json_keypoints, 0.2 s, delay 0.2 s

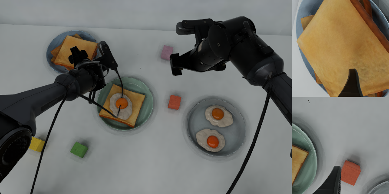R 399 -112 158, 22 14 -97, 21 -97 -9, 86. L 445 217 50, 51 38 -77, -65 -41 -64, 55. Camera 101 -3 697, 36 2 -93, 4 -100 0
{"right": {"points": [372.9, -129.1, 273.6, 388.1, -60.8, 162.6, 410.0, -164.0, 152.8]}, "left": {"points": [383.7, 171.9, 142.9, 420.7, 202.0, 26.6, 469.7, 232.7, 74.3]}}

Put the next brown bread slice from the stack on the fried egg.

{"right": {"points": [373.1, -129.3, 273.8, 388.3, -61.1, 162.8, 410.2, -164.2, 153.0]}, "left": {"points": [390.1, 171.8, 133.5, 431.9, 202.2, 18.9, 479.4, 232.0, 68.7]}}
